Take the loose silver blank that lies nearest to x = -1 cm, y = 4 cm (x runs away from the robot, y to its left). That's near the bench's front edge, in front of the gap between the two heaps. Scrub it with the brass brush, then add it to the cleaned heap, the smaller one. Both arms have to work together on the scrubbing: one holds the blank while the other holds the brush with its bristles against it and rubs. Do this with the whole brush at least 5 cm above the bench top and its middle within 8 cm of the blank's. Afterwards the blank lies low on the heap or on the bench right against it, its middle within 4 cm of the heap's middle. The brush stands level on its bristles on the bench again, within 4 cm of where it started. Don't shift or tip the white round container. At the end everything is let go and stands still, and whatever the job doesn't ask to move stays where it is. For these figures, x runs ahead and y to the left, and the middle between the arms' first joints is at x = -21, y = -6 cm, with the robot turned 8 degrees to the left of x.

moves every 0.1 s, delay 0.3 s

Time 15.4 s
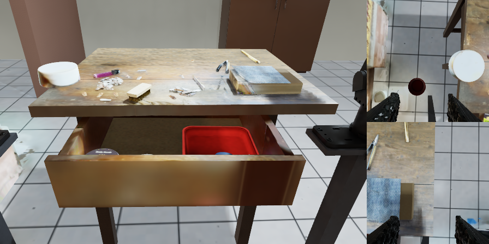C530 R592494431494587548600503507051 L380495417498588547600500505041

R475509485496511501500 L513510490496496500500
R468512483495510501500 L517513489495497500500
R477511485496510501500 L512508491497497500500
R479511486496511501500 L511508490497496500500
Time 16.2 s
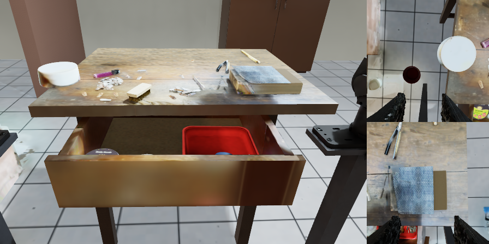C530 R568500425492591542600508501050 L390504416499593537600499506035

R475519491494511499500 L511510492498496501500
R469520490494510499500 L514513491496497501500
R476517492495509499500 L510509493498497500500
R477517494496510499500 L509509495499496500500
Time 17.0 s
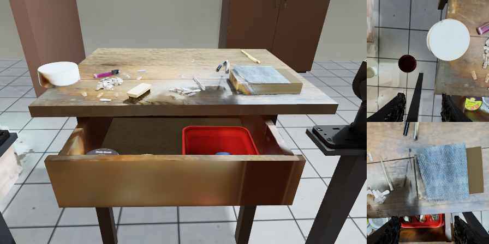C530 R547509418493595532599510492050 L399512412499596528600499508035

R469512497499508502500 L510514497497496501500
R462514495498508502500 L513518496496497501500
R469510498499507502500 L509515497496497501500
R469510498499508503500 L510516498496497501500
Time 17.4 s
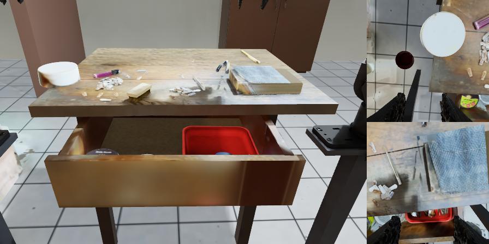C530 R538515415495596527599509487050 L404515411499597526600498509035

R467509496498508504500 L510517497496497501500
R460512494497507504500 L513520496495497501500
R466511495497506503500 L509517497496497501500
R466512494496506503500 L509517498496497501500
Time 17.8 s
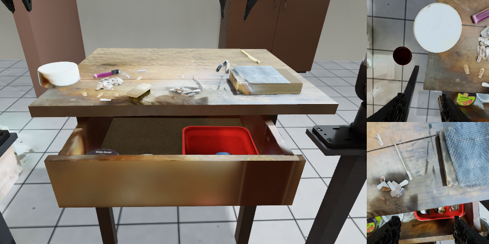C530 R528520413495597524598509483050 L408520410500597522599498510035

R464512493496507504500 L510518497496497501500
R458515491495507504500 L513521496495498501500
R466514491496505503500 L510518496495498501500
R467515491495506503500 L509518497495497501500
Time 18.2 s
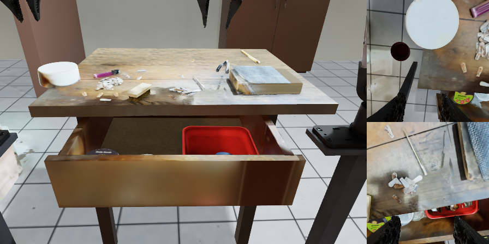C530 R517525412495598522597510479050 L412524409500598519599498512035

R466515491495506503500 L510519497495497500500
R459518490494506504500 L512522495494498500500
R467516490495505503500 L510518495495498500500
R468518489494505503500 L510518496494498499500
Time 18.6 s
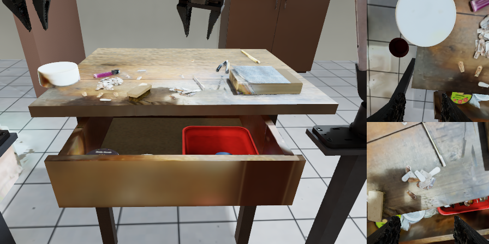C530 R507530410494598518596511474050 L415529409499599515599499513035

R466517490494506503500 L511520496494498499500
R460520489494506503500 L512524495493498499500
R468519489494505502500 L511520493494499499500
R470521488494505501500 L510520494494499499500
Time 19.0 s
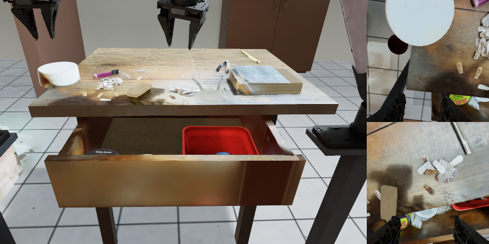C530 R496536408492599515595512471050 L418534409498599512599500514035

R470521490494505501500 L510520495494499499500
R467522491494505502500 L510523495493499499500
R474523489493504500500 L509521494493499499500
R480522489494504500500 L508518495494499499500
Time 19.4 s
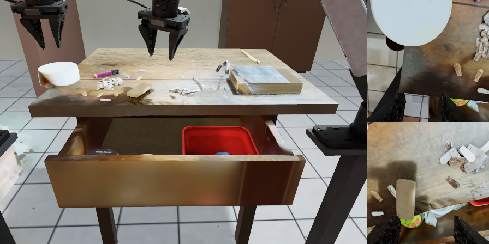C530 R485542406489599512593514467050 L420540409498600508599501515035

R484518490495504500500 L507515495495499499500
R487515491495503499500 L505514494495499499500
R487514492496503500500 L504512493494499499500
R490513493496502499500 L503511493495499499500
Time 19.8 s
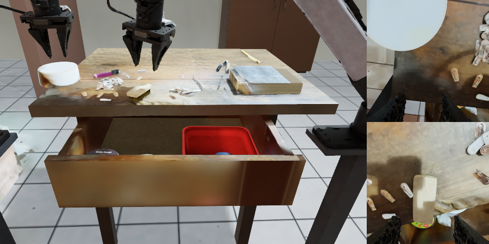C530 R477549405488599509592515463050 L422545411499600506599500515035

R494513492496502498500 L503510493495499500500
R493513493496501499500 L502509492495499500500
R496513493496501498500 L502510492495499500500
R496514493497501498500 L502510492495500500500
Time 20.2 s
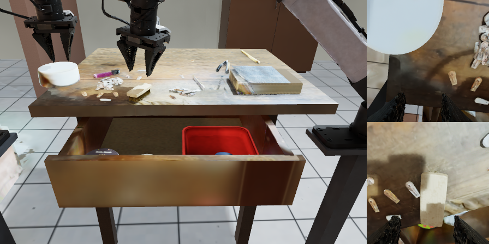C530 R473552405486599508591516461050 L423548411500600505599500516035

R496512494497501498500 L501509492495500500500
R497510493497501498500 L501507492495500500500
R498507494 L501506491496500500500
R499506493 L500506491495500500500
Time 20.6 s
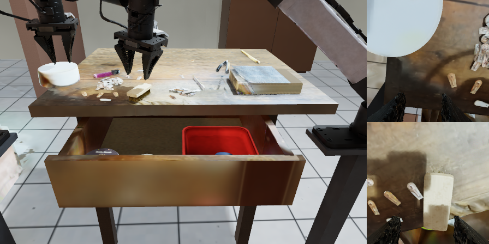C530 R472554405487599507591515461050 L424549411500600504599500516035

R500506493 L500505491495500500500
R500506493 L500504492496500500500
R501506494 L500503493497500501500
R502504496 L499502494
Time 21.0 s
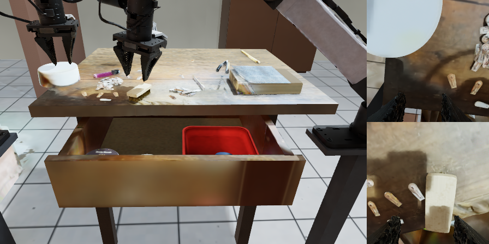C530 R471555405486599507590515460050 L424550411500600504599499516035

R504502497 L499500495
R504500499 L498500496
R504500499 L498500496
R504500499 L498500496
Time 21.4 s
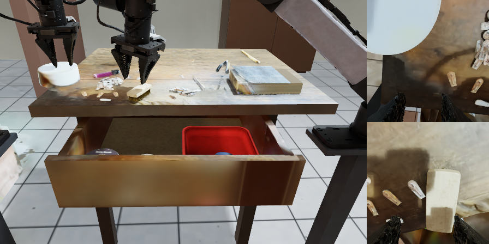C530 R470556404486599506590515460050 L424551410500600502599499516035

R503501500 L498500497
R502501500 L499500498
hold
hold
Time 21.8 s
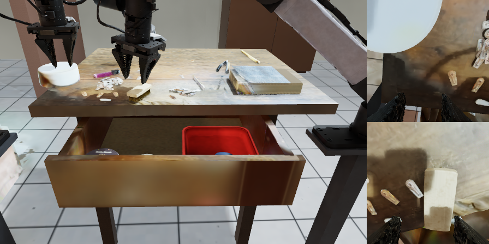C530 R470556403487599505590514459050 L424551410500600501599500516035

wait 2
R503503502
R505506503500500498500
R506511503500500497500
R504514503500500497500
R505517502499500496500
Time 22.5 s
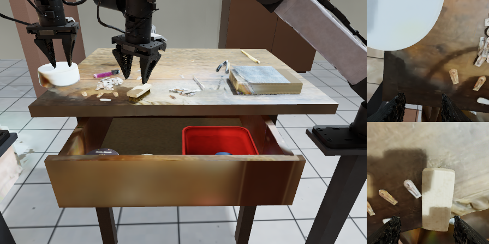C530 R471556403488599505591513459050 L424551409500600500599500516035

R505518502499500496500
R504516502499500496500
R503513502500500497500
R503512502
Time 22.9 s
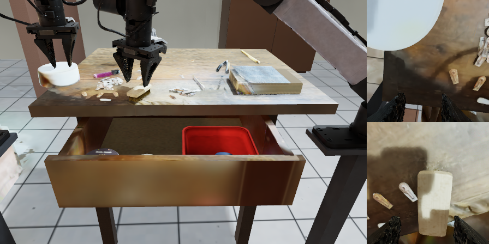C530 R471559403490599504591510459050 L424551409500600500599500516035

R502507503
R501507502
R501508502
R501508502
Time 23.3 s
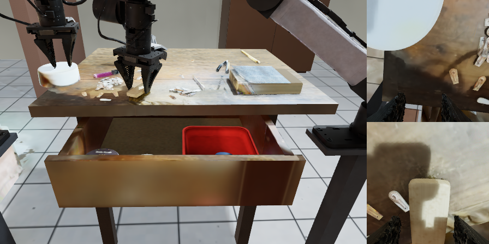C530 R472562403493600503591508459050 L424551409500600500599500516035

R501507503
R500506503
R500506503
R499504503
R498502503
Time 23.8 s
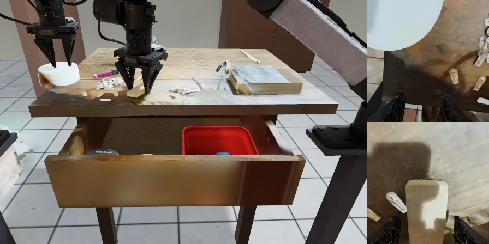C530 R472563402494600503591507459050 L424551409500600500599500516035

R498499503
R499499503
R500498503
R500498502
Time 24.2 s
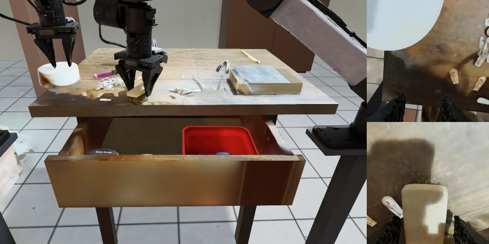C530 R473565402494600503591506459050 L424551409500600500599500516035

R500498502
R501498502
R501498502
R501498502
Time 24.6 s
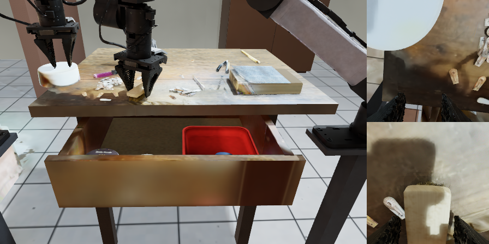C530 R472565403493600503591507459050 L424551409500600500599500516035

R501498501
R500498500
R500498500
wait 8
R500498499499500499468
R500498500499500499468
R500498499499500499483
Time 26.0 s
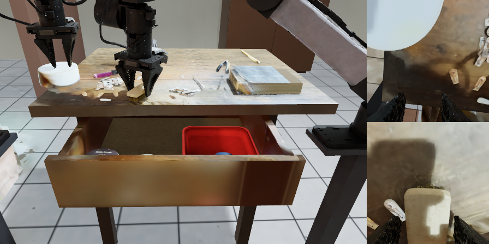C530 R472565403494600503591507459050 L424551409500600500599500516035

R502504499499500498488
R504507498499500497488
R503507498499500498488
R502506499
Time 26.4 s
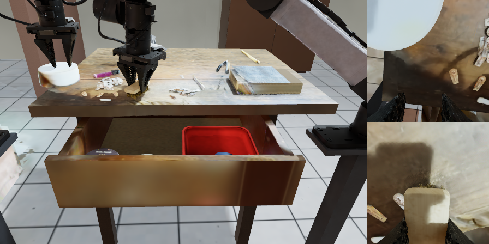C530 R471562404492600504591509459031 L424551409500600500599500516035

R501503499
R501497499
R500490499500500501490
R500479500501500503490 L500500500500499500500
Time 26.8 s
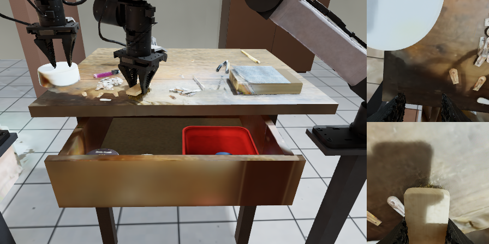C530 R472564403494600503591507459031 L424551409500600500599500516035

R498468500502500506490 L500500500500498500500
R497456501503500509490
R496445501504500511490 L500500500500497500500
R500436502506497512490 L507500500
R505435502507494511490 L513500499500497500500
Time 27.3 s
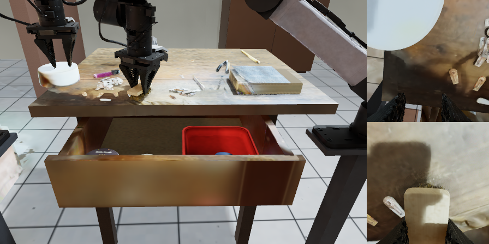C530 R473563403495600503591506459031 L424551409500600500599500517035

R517443503510490510490 L527501498
R526453505512488509490 L537500500501497499500
R525461508512488510490 L540498503502497498500
R518462514514487514490 L542498505503495498500
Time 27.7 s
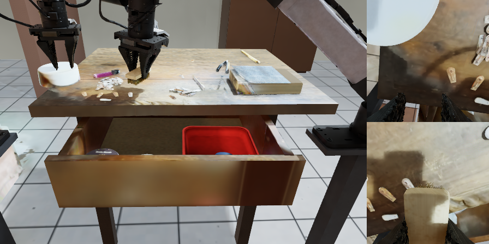C530 R474552403488599506591513462031 L426552408499600499598501519035

R516464517516486516490 L544499505503494498500
R517468515516486516490 L543499505503495497500
R517469515516486517490 L544502505503495497500
R514470516516486517490 L541503506503495497500
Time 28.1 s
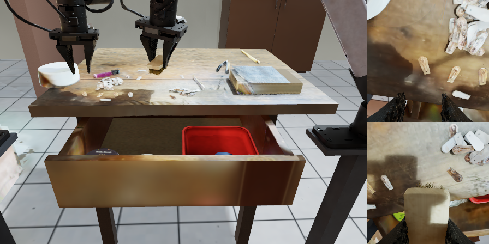C530 R487546402488599510595514473031 L438554406497600498598503518035

R512472516515487516490 L540503507503496497500
R504473515514490515490 L532501507503496496500
R502475513514490515490 L527500508503497496500
R501477511513490514490 L524500508503497496500
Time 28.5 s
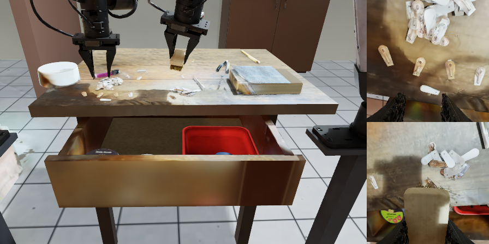C530 R498543404481597516597521487031 L450556405496600497598504520035

R503478511513490514490 L523500508503498496500
R500476511512492514490 L521500506503498496500
R498477510512493513490 L519499507503499496500
R495477509511493513490 L518498508503499496500
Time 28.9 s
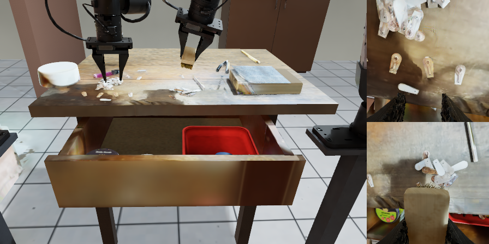C530 R503542405476595520597525496031 L456558404496600498598504522035

R496478509511493513490 L518499508503499496500
R497478510511493513490 L517499508503499496500
R498478509511493513490 L517499507503499496500
R494478508509494513490 L515498508503499496500
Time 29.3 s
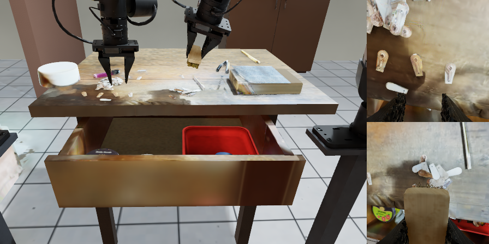C530 R506541406471593523596529505031 L460559404496600498597504522035

R490478507508496512490 L513497508503500496500
R488478506507497512490 L511496508502500496500
R488479505506498512490 L510496508502500496500
R489479504506498511490 L510496508502500497500
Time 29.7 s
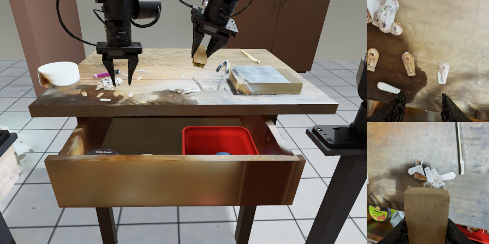C530 R509541406468592525595530511031 L462560404497600498597504523035

R489480504505498511490 L510496508502500497500
R490481504505499510490 L508496507502500497500
R490486504503499508490 L504498503
R493493503502499505490 L502499502
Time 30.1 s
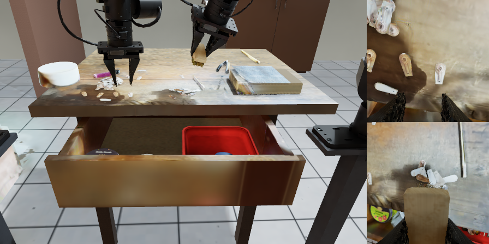C530 R509540407466590527594532513031 L463560405498600499597503523035

R495498501
R498500500
hold
hold
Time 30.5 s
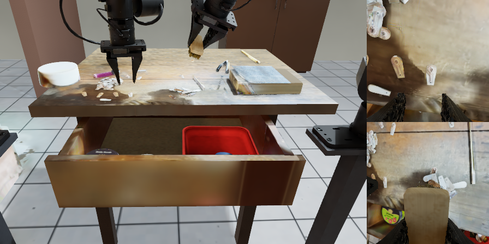C530 R507536408460586530591538515031 L464560406499600500597501523035

hold
hold
L502502502
L503506504
